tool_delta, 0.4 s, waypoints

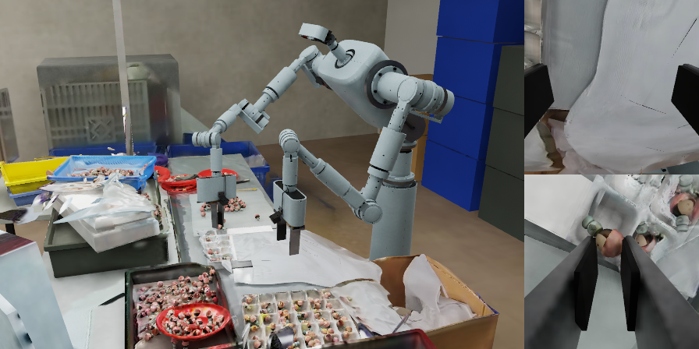R -160 807 1689, 1 97 -23, -76 -14 -63, 16. L 76 723 1381, -1 100 1, -35 -1 94, 88. Camera 857, 0 34 94, 100 0 0

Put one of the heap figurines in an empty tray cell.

R500501500500500500513 L500500499500500500499
